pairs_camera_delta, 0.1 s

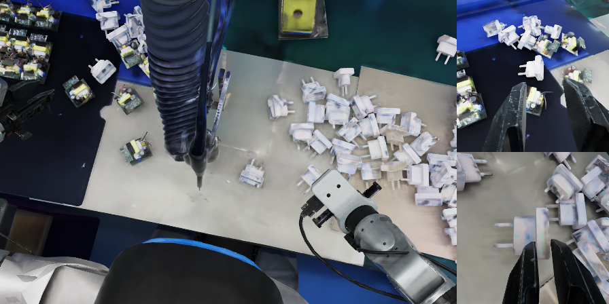R 167 50 663, -30 -46 83, 71 -69 -13, 10. L -308 -103 628, 54 -61 58, 80 58 -14, 27. Camera 718, 0 -21 -98

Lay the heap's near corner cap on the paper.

R: position x=-25 y=+13 z=+0 rotation rx=-0.5 ry=-1.6 rz=-9.8 grip=-10 | L: position x=+0 y=+0 z=+0 grip=+1
